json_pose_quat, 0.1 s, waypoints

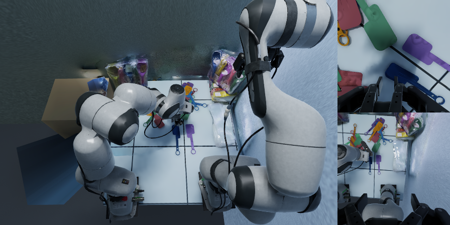R 271 -321 614, 0 0 -100, 0 -100 0, 90. L 366 -59 63, -3 2 -100, -84 -54 1, 29. Camera -171 4 1183, 48 -2 -88, -7 -100 -1
{"right": {"position": [0.271, -0.321, 0.614], "rotation": [0.002, -1.000, -0.002, 0.001], "gripper": 0.090}, "left": {"position": [0.366, -0.059, 0.063], "rotation": [0.003, -0.878, 0.478, 0.016], "gripper": 0.029}}

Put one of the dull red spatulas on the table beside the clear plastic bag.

{"right": {"rotation": [-0.001, -1.000, -0.002, 0.001]}, "left": {"position": [0.411, 0.002, 0.071], "rotation": [0.007, -0.728, 0.685, 0.009]}}
